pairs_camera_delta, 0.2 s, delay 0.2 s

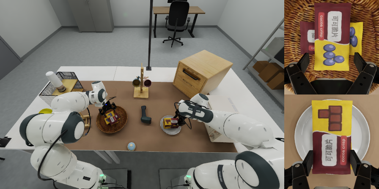R 287 229 982, -32 63 71, -2 -75 66, 66. L -293 187 1054, 15 81 56, -84 40 -37, 87. Camera 964, -1 -65 -76

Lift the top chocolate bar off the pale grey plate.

R: grip=-40 | L: position x=+2 y=-3 z=+1 rotation rx=+0.0 ry=+0.1 rz=-0.3 grip=+1
